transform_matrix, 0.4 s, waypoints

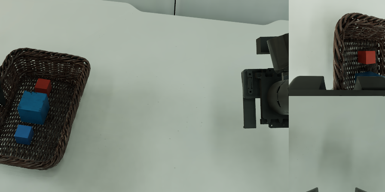R 275 -192 166, 57 10 -82, 16 -99 -1, 74. L 323 369 72, 31 -34 -89, -3 -94 35, 12. Camera -220 -23 860, 60 8 -79, 13 -99 0
right matrix: 0.807 0.164 0.567 0.275 0.131 -0.986 0.099 -0.192 0.575 -0.006 -0.818 0.166; gripper: 0.074
left matrix: 0.949 -0.025 0.314 0.323 0.086 -0.938 -0.335 0.369 0.303 0.345 -0.888 0.072; gripper: 0.012

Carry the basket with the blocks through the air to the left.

right matrix: 0.814 0.154 0.560 0.275 0.125 -0.988 0.090 -0.193 0.567 -0.004 -0.824 0.166
left matrix: 0.946 -0.046 0.321 0.322 0.082 -0.923 -0.375 0.366 0.313 0.382 -0.870 0.050; gripper: 0.000
